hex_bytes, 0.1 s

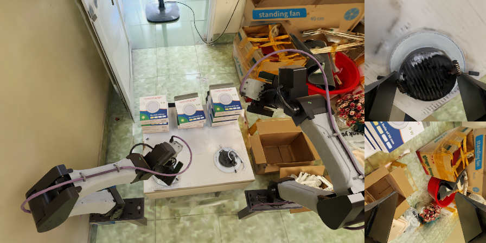R 290 622 479, -25 65 72, 27 -67 69, 87. L -93 869 270, 30 87 38, 78 0 -62, 87. Camera 896, -2 86 51, 100 2 0

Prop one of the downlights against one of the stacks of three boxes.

8008008008008008000008018087F98008077FE000
